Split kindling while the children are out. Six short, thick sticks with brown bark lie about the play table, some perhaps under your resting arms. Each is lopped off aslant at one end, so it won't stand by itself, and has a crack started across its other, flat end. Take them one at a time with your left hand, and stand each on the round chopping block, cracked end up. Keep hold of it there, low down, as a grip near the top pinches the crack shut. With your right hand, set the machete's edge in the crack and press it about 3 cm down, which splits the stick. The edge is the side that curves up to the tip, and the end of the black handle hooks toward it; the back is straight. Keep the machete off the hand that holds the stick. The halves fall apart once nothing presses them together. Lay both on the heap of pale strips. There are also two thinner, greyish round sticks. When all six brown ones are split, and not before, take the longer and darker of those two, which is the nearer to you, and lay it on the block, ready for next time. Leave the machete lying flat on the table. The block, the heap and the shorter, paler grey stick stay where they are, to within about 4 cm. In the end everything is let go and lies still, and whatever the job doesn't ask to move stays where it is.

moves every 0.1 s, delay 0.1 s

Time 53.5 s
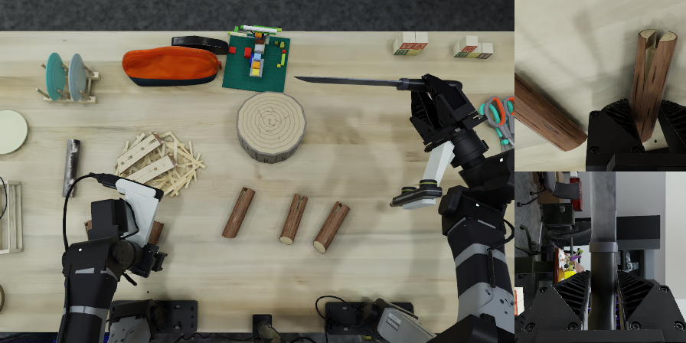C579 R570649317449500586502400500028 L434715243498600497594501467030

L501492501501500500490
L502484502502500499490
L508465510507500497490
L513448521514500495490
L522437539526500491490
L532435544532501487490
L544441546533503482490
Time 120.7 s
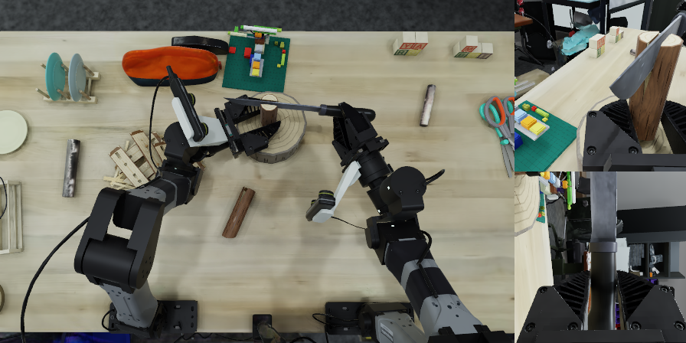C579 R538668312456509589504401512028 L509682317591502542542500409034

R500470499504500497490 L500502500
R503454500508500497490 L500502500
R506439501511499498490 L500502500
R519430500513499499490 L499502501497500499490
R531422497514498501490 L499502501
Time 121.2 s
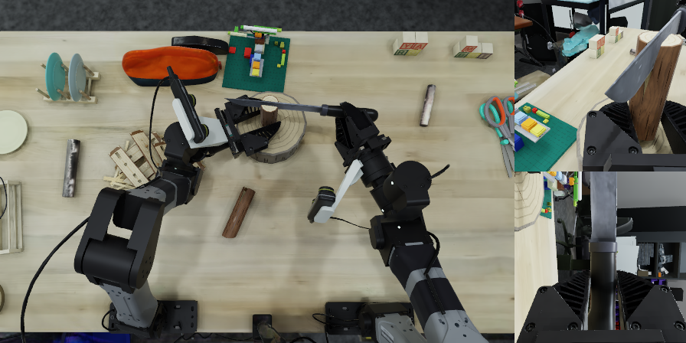C579 R539666311457516589500402518028 L509682317591502542542501409034

R546420497516497502490 L495497500498498500490
R553418498518496503490 L491492498499496502490
R555433504518493503490 L479484496498490507490
R553451510517490502490 L468475493498484511490
R534468511513487501490 L456470492501480516490
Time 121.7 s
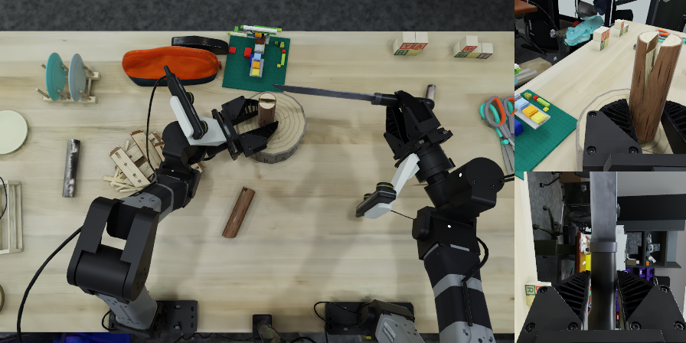C579 R563655313459509591500401510028 L506682316588510547548494412035

R519478508509487501490 L450466494504477519490
R503468502510489500490 L445464496507477523490
R498459500511492499490 L443463497509478526490
R498457499510495499490 L440462498509481529490
R500458500510497499490 L438460499508483531490
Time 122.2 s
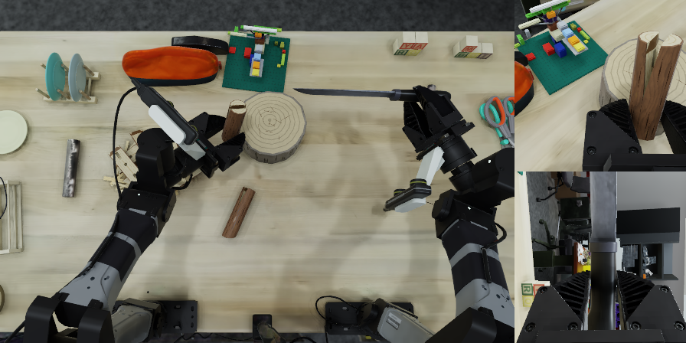C579 R571659316451507587502400509028 L486683309562546563572497431035

R502459501510498499490 L435455503507486533490
R503460501509499499490 L433451505507489534490
R503466500507499500490 L433456504505493535490
R501477499505500500490 L433463503502495536490
R499485498503500500490 L436470502498498536490
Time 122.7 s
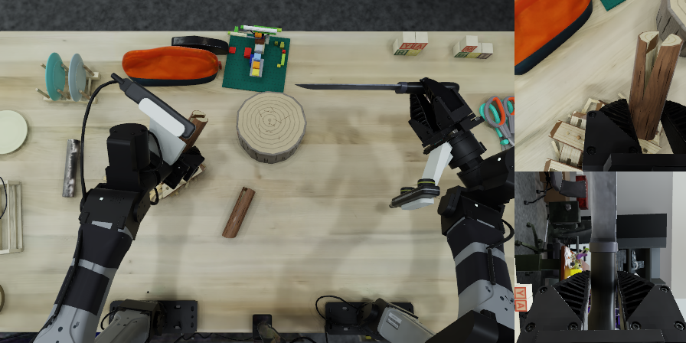C579 R571652317449502586501400503028 L460684302522578558578521442035

R499490498 L438478503494500536490
R499492499 L440491503490503534490
R500496499 L441500502488504532490
L447506502490505527490
L454510503492506522490
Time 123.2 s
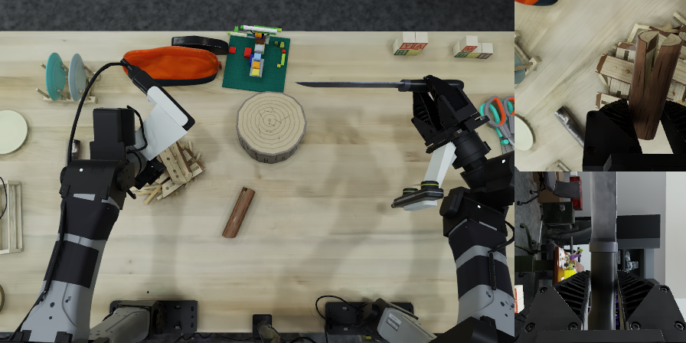C579 R571649317449500586501400500028 L437688298485592537565537434035

L467505504497505515490
L478503505500504509490
L489497505503504504490
L496494504503503501490
L499491505504503500490
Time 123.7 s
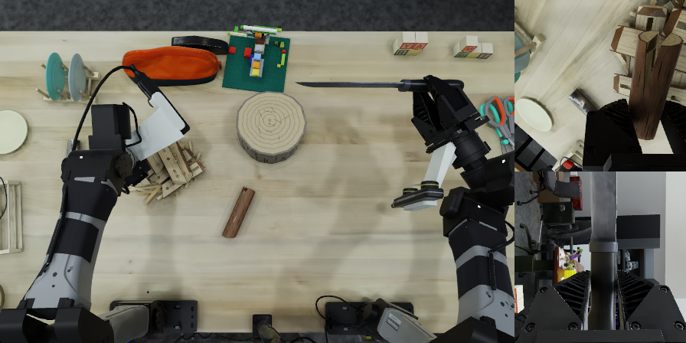C579 R571649317449500586501400500028 L426695298470591529556541428035

L501490506504502499490
L501490506504502499490
L501490506504502499490
L501490506504501499490
L502491505504501499490
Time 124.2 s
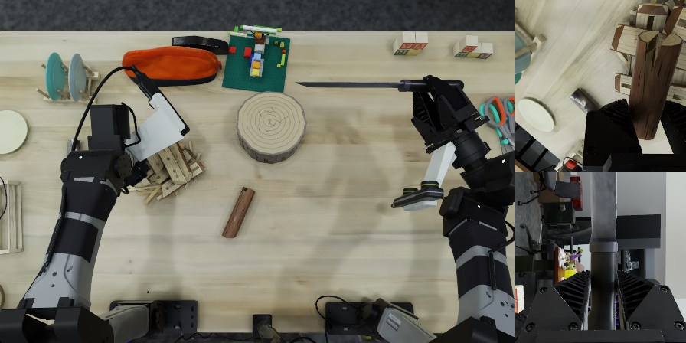C579 R571649317449500586501400501028 L425695298470591529555541427035

L502491504504501499490
L502491503503501499490
L501492502
L501493502
L501495501
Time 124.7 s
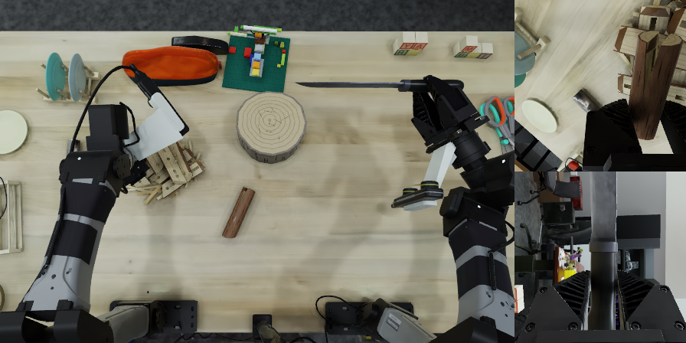C579 R571649317449500586501400501028 L426694299471590531554542428035

L501496501
L501497501
L500498501
L500498501
hold
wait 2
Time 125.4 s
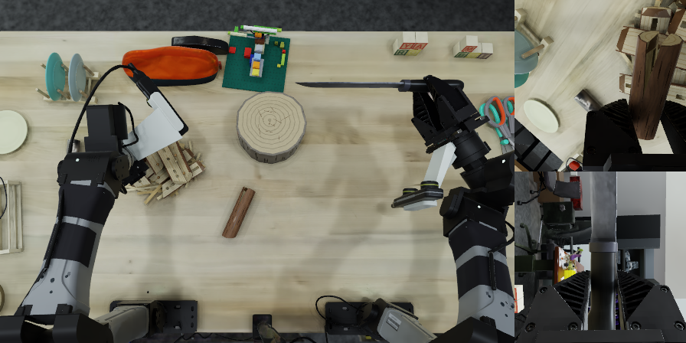C579 R571649317449500586501400500028 L426693299471590532554543428035

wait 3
L500504500
L501508500
L501516499
L501524497
L501529492497500500490
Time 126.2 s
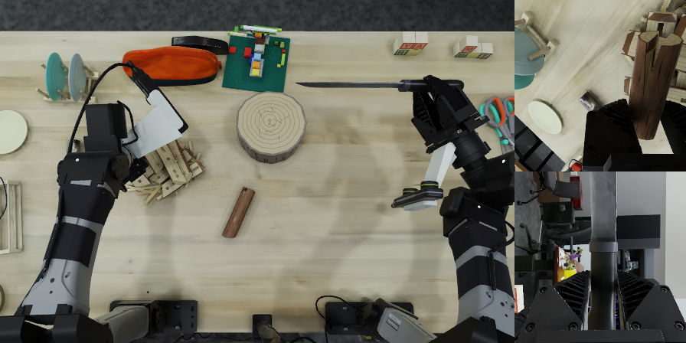C579 R571649317449500586501400500028 L426693301471589535554546430035

L502529489495500500490
L501523491496500500490
L501520492496500500490
L501518492496500500527
L501517492496500500527
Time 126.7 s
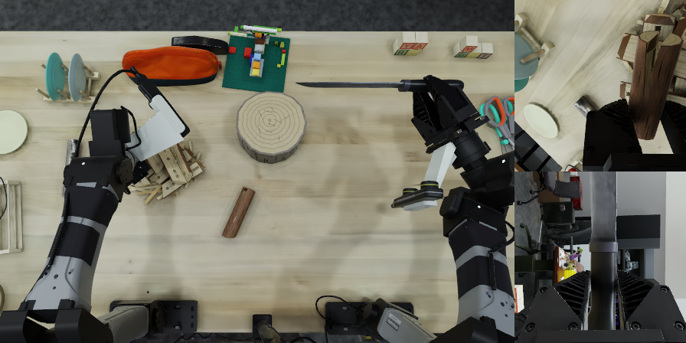C579 R571649317449500586501400500028 L426696300471589536554546430036

L501517492496500500522
L501517492495500500500
L502514493496500500500
L501510496497500500500
L501506496
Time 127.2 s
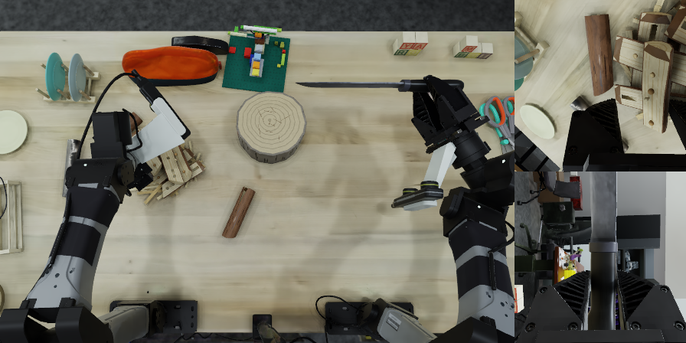C579 R571649317449500586501400500028 L426698299471589534554545429060

L500501497
L501491497
L502483495
L509471496501498498500
L515458500504497496500
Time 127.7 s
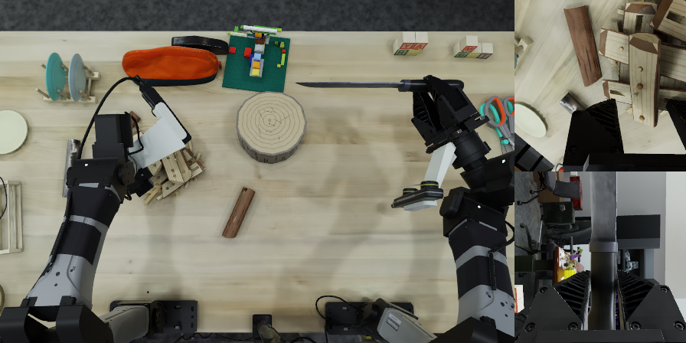C579 R571649317449500586501400500028 L426700295471592527555539426060

L531453497506494492500
L544454493506491487500
L558464486504487483500
L566474481502483480500
L571484477500480481500
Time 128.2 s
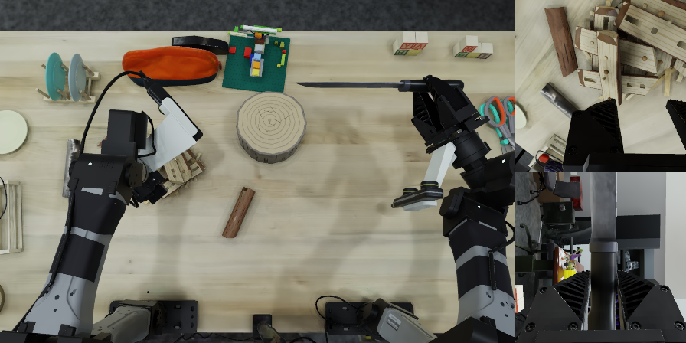C579 R571649317449500586501400500028 L439690288479596520564529429060

L572489475498479482500
L571495474497478485500
L570500474495477487500
L568511473492477489500
L565520473490477492500
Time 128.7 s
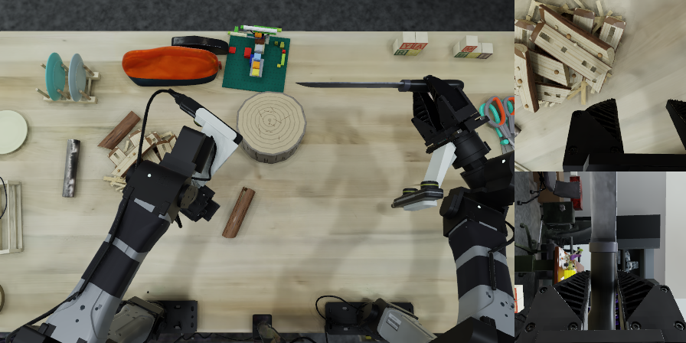C579 R571649317449500586501400500028 L466691275492599510580513441060

L556525475491479495500
L549526479494482496500
L534521485496486497500
L521519486496490499500
L510512492497494500500
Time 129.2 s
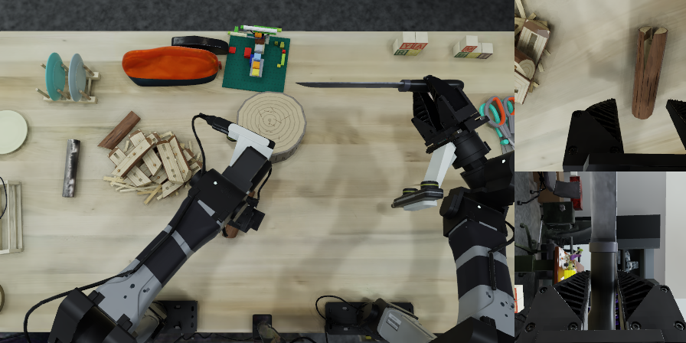C579 R571649317449500586501400500028 L486701267497600500590503456060

L505506495498497500500
L503503496
L503502497
L503502497
L503501497
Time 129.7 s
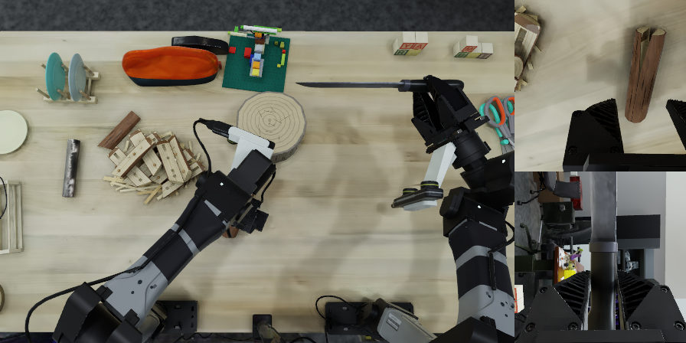C579 R571649317449500586501400500028 L487703266497600498591502460060

L502501498
L501501498
hold
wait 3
L499503497
L498507495
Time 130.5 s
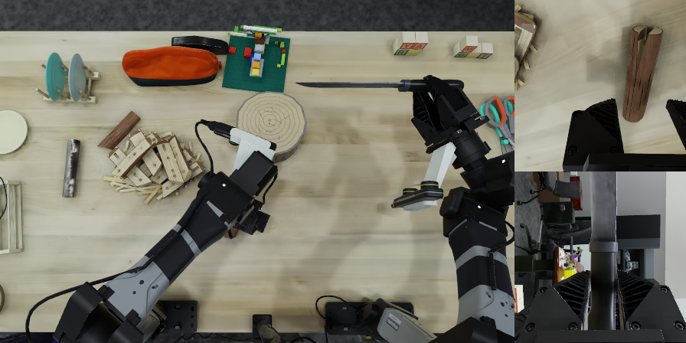C579 R571649317449500586501400500028 L488703265497600498591502459060

L498514492
L498519490501501500500
L498520492
L498519496
L499512501
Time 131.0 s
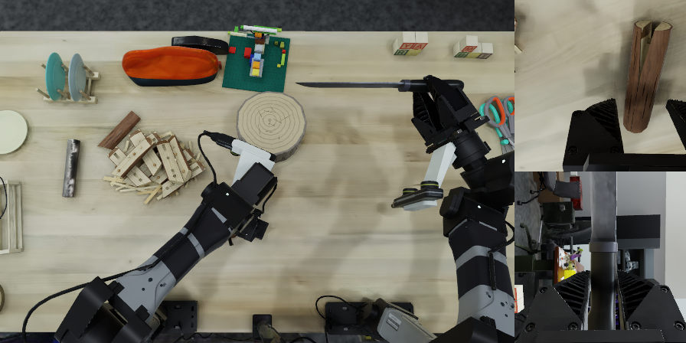C579 R571649317449500586501400500028 L487711262496600497591502458060

L499508501
L498505500
L499502501
hold
hold
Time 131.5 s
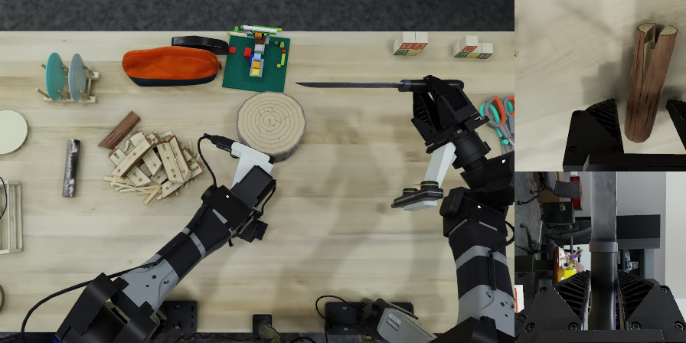C579 R571649317449500586501400500028 L487715261497600498591502458060

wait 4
L499500501501500501460
L499500501501500501460
L499500501500500501462
L499500501500500500470
L499500501500500500470
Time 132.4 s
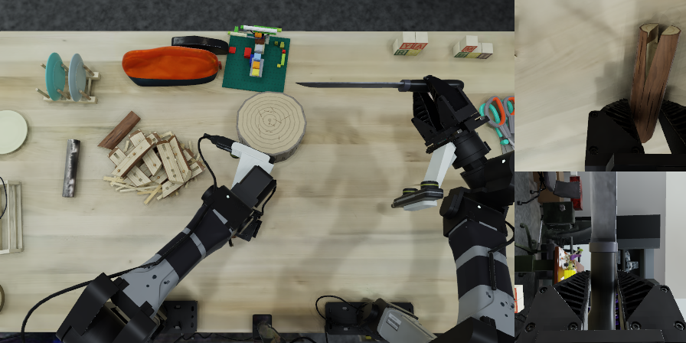C579 R571649317449500586501400500028 L487715262497600498591502459031

L499500501500500500470
L500492501
L500484502501500499490
L503465508503499493490
L508446515507499486490
L516431526513500474490
L520423534518500465490
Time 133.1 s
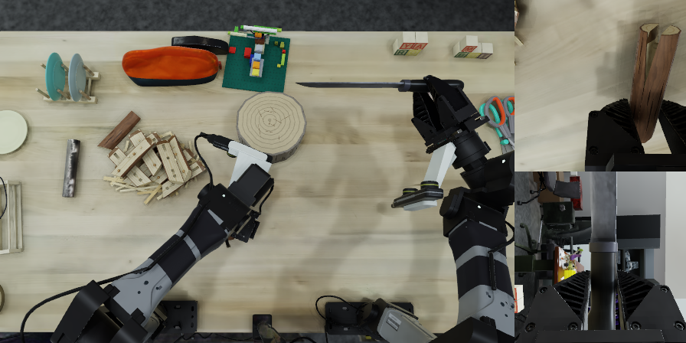C579 R571649317449500586501400500028 L486708262499600498591500459031

L521429537521503461490
L523436536522506460490
L522448532522510463490
L520460527521513466490
L521467526523515469490
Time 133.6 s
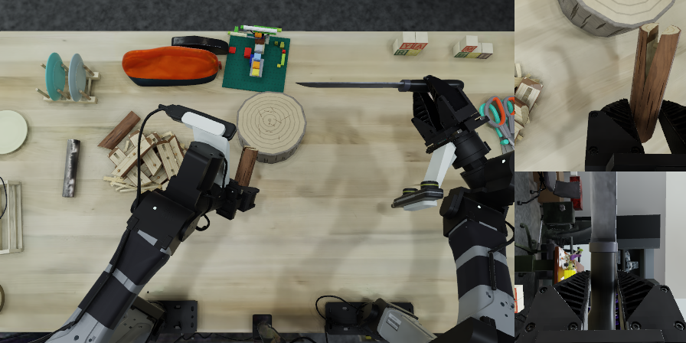C579 R571649317449500586501400500028 L492685281545584530585471455031

L521469525525516471490
L520472522526517474490
L519477520525516478490
L517488518523516482490
L514499516520515486490
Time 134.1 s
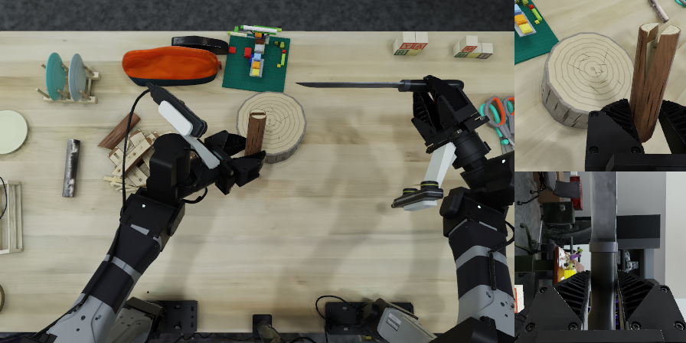C579 R571649317449500586501400500028 L500675299575544550565468431031

L512502516521515489490
L511502516523514490490
R494500499 L512506519523513492490
R488499498 L511514521522512495490
R473501494499502500490 L510518521516510497490
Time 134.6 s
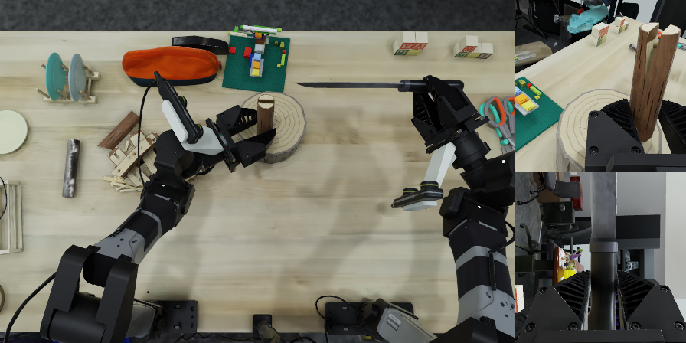C579 R571649317449500586501400500028 L505674310586514549551485415031

R461502493498504501490 L508511521515508498490
R447508492498505500490 L504501514512506499490
R445512494498508500490 L501499508509504499490
R453519498498509500490 L498500504505502500490
R462522503498511500490 L497501504503502501490
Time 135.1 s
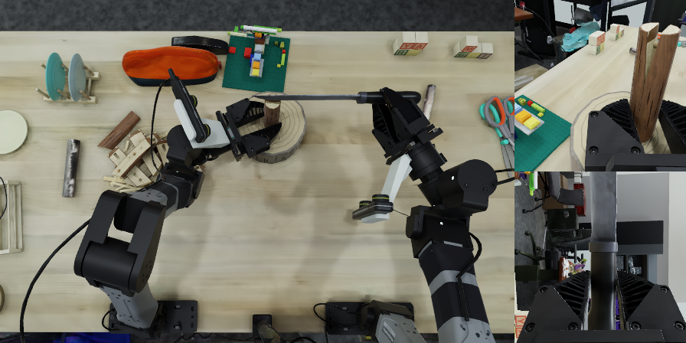C579 R549651311448502586501400503028 L509683316590503543544497410031

R479518506498511500490 L497501504
R488513507499509500490 L497501504
R499507507500508500490 L496501504
R501505506500505501490 L496501504
R500507504499503501490 L496500503
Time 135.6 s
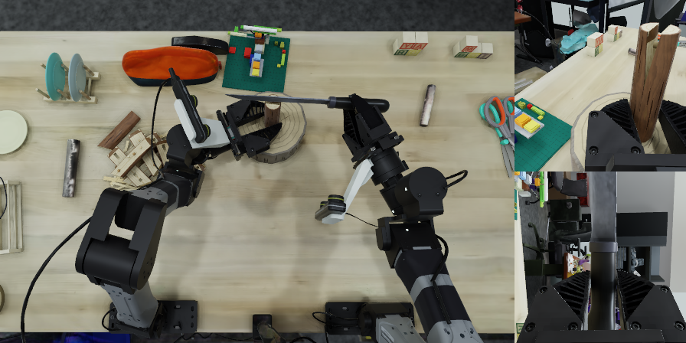C579 R540655311455503589500400503028 L510683316591503542542498409031

R498507504 L497500503
R497508503 L497500503
R497507503 L498500502
R497507502
R498505502
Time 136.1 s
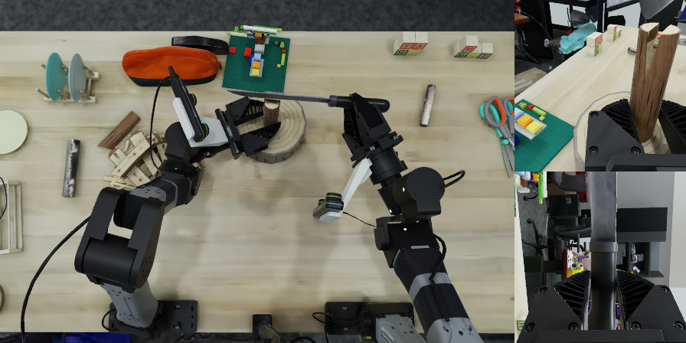C579 R540656312456503590501400503028 L509683316591503541541499409031

R499502501
hold
hold
hold
R499501500
R498502499499499500490
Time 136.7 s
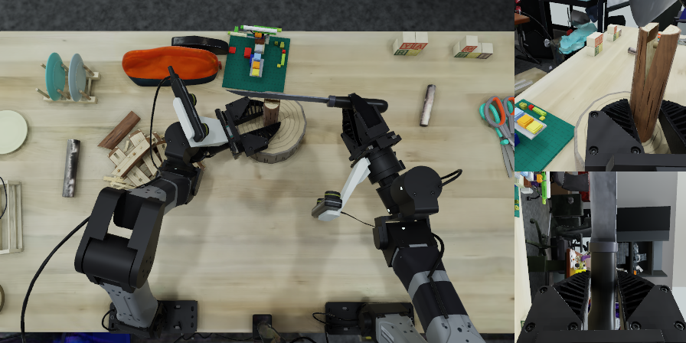C579 R540657312457503590501400504028 L509683316591503541541499409031

R497507499496499499490
R498512499494500499490
R498515499494500499490 L500502501
R499514499495500499490 L500504501
R500523499494500499490 L500506501
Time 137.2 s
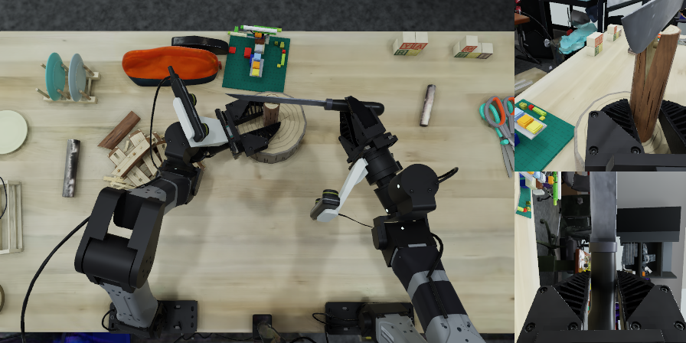C579 R539660312456508590501400510028 L509683316591503541541499409031

R500532498492500499490 L500507501
R500535498494499499490 L500507501
R499540498495499499490 L500507501
R499537498494499498490 L500507501
R500533497493499497490 L500507501
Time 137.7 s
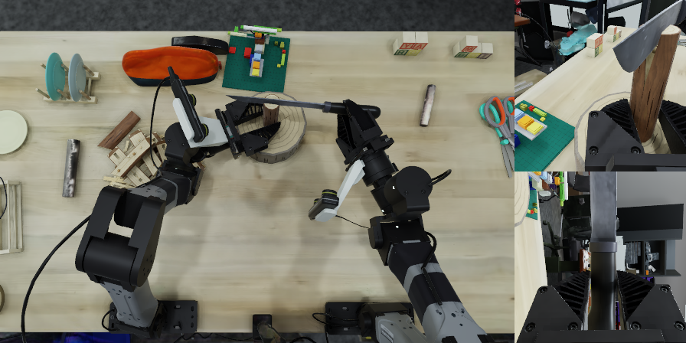C579 R539665312456508590504401510028 L509683316591502541541500409031

R500527497494499496490 L500507500
R500523497495499495490 L500507500
R500523497495499495490 L500507500
R500522497495499495490 L500507500
R500522497495499495490 L500507500
R500521497495499495490 L500507500
R500520497495499496490 L500507500
R500519497496499496490 L500507500
R500512497497499496490 L500507500
R500507497497499496490 L500507500
R500489498500499496490 L500507500
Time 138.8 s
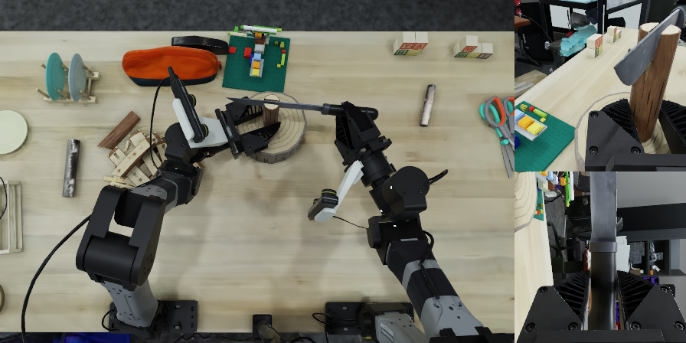C579 R539667312456509590505401512028 L509683316591502541541500409031

R501471499503500496490 L500507501
R504455500507500496490 L500506501
R507441501511500497490 L499507501497498499490
R520432500513499498490 L499506501497498499490
R533424498514499500490 L499507501496498499490
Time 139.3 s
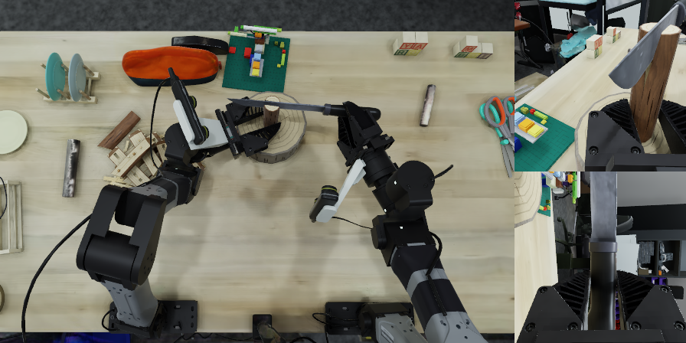C579 R540666311457516589500402518028 L509683316592501540540503408031

R552422500512501502490 L495502501495496501490
R566419503511504504490 L488497502494494502490
R573424508504509506490 L475486502493487505490
R560438507496509506490 L468479496492483508490
R542456504488508508490 L463474491494480513490
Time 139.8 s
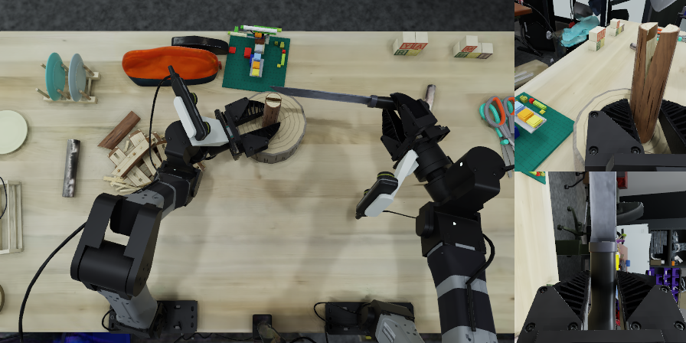C579 R562658312461524589505404528028 L507683316589510545545495411031

R533469504483508509490 L463468490497479516490
R529478502480510510490 L463465490501480519490
R531481503480512510490 L463462491503482520490
R531489501480515510490 L460463491503484523490
R531496499478517510490 L459461495504485525490
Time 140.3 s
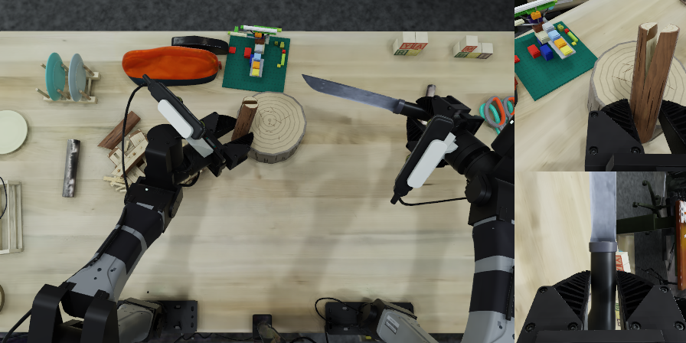C579 R574663310466558574523429566028 L491684309566546559569491428031

R527506494477518512490 L456456498505487528490
R526511493476519512490 L453456498504489530490
R523520488476519513490 L451462498503492532490
R520525485476519513490 L450468498501494534490
R517531481480518512490 L451475497498497535490
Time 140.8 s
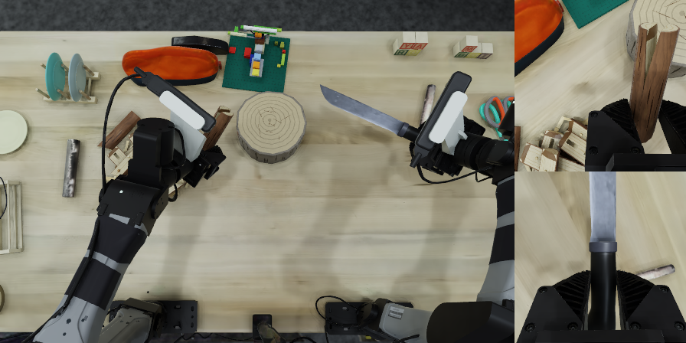C579 R581680301466583544545473585028 L473682302530579554578513439031

R515535479484517510490 L453483498496499536490
R511539474490514508490 L455497498493501536490
R507545471493511507490 L456506496490503536490
R505534478497508505490 L460513497492504531490
R504519486501506503490 L465517498494506526490
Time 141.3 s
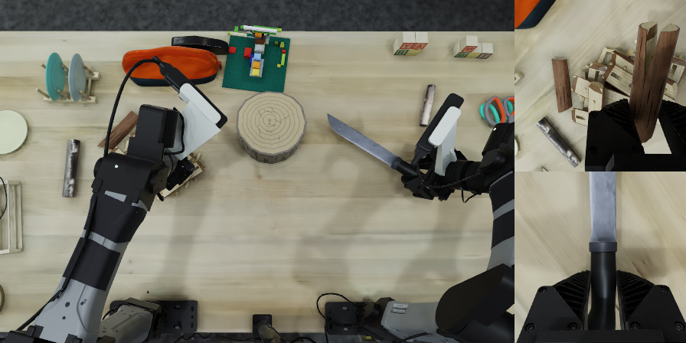C579 R584702287461588526558501581028 L453685297487592536567535434031

R505501500505504501490 L476514498497505517490
R505492506505504501490 L484515496498504511490
R505486511506504500490 L493508498500503505490
R506485511507504500490 L498501499502502502490
R506485511506504500490 L501497500
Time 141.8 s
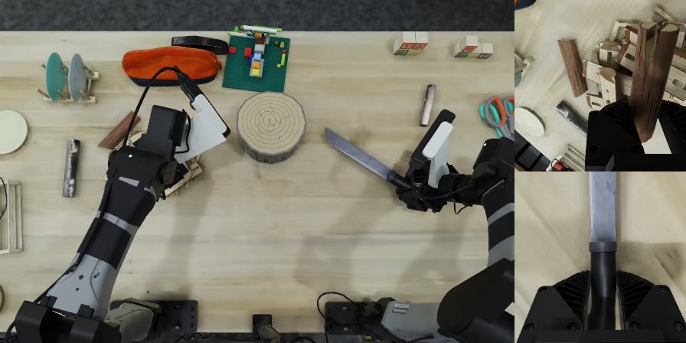C579 R584708283460589524559505581028 L445692296470591530555542428031

R505485511506504500490 L502496500
R504485511506503500490 L503496499
R503485510506503500490 L503496500503501498490
R502486509505502501490 L503495499
R501489508504501500490 L503493500
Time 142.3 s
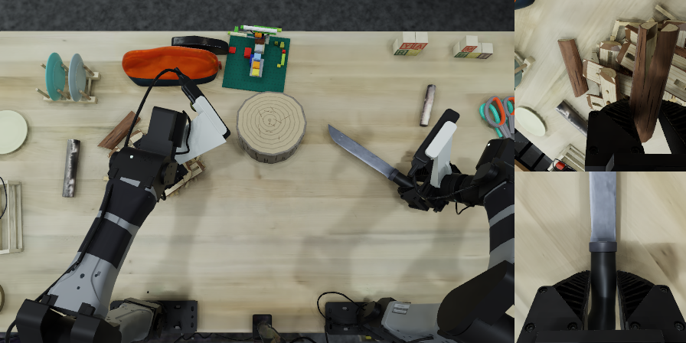C579 R585707284461588527561503579028 L445693296469590530554543427031

R501493506 L503492500
R501496503 L503493501
R501498502 L503497501
R501499501 L502500500
L502501500
